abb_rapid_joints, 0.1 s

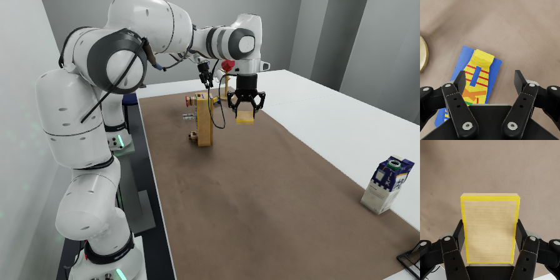R joints -11 4 35 -101 -6 103 -36, 534 -196 260, 1 -6 -100, 88 -47 4, 64. L joints 17 16 -2 -104 -30 120 77, 636 526 135, 19 -40 -90, -71 -69 16, 70. Camera 146 -903 647, 28 80 -53, 95 -33 0
T_ROB_R: MoveAbsJ [-11.1,3.5,34.5,-100.8,-6.2,102.7,-36.2], vmax, fine, tool0;
T_ROB_R: g_MoveTo 63.6;
T_ROB_L: MoveAbsJ [17.4,16.2,-2.4,-103.9,-29.9,119.8,77.4], vmax, fine, tool0;
T_ROB_L: g_MoveTo 69.7;

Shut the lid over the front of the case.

T_ROB_R: MoveAbsJ [-11.0,8.8,34.7,-83.1,-5.7,90.7,-52.3], vmax, fine, tool0;
T_ROB_R: g_MoveTo 23.7;
T_ROB_L: MoveAbsJ [21.5,20.5,-6.4,-105.4,-40.6,123.4,101.4], vmax, fine, tool0;
T_ROB_L: g_MoveTo 69.8;
